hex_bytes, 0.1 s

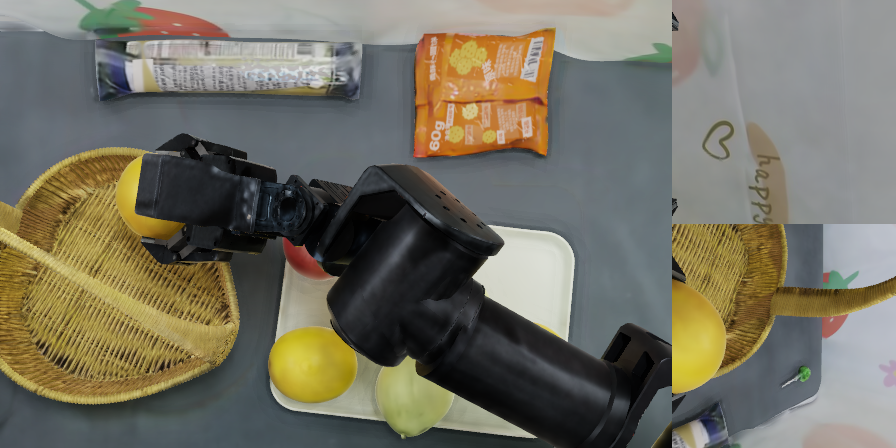R -165 779 147, -76 63 18, 15 -10 98, 76. L -329 638 278, 26 30 92, 96 2 -28, 107. Camera 912, 0 99 16, 100 0 0

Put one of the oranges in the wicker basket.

8067F480F800800800A8F800800800800800800000
